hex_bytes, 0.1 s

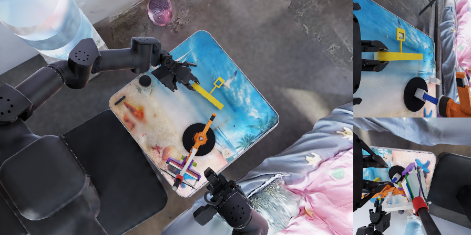R 125 1257 -59, -22 89 41, -67 -44 59, 31. L 74 1422 311, 62 69 -36, -63 17 -75, 23. Camera 1497, 0 99 12, 100 0 0

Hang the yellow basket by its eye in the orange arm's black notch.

800800800800800800B1582880A7E2800800800FFF
